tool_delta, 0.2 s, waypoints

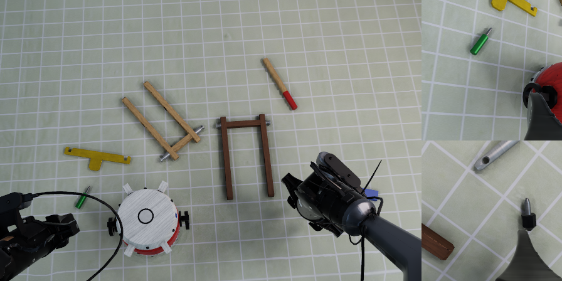R 196 1020 260, 11 99 10, 67 0 -74, 32. L -260 911 210, 28 80 53, 90 -41 15, 24. Camera 1074, 0 93 37, 100 0 0

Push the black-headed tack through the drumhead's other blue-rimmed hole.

R494495508501504488499 L500500500500500500501
